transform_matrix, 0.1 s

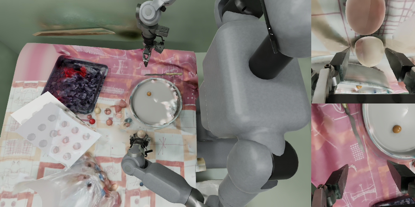R 299 -316 141, 8 21 -97, 23 95 22, 66. L 339 78 15, -5 -50 -87, 100 -10 0, 57. Camera 261 208 1064, 0 -29 -96, -100 1 0
right matrix: -0.969 0.233 0.081 0.299 0.246 0.947 0.209 -0.316 -0.028 0.222 -0.975 0.141; gripper: 0.066
left matrix: 0.084 0.995 -0.050 0.339 0.862 -0.098 -0.497 0.078 -0.500 -0.001 -0.866 0.015; gripper: 0.057

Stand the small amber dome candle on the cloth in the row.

right matrix: -0.969 0.234 0.082 0.299 0.246 0.947 0.208 -0.316 -0.029 0.221 -0.975 0.141; gripper: 0.067
left matrix: 0.133 0.989 -0.071 0.339 0.868 -0.150 -0.473 0.077 -0.478 0.001 -0.878 0.057
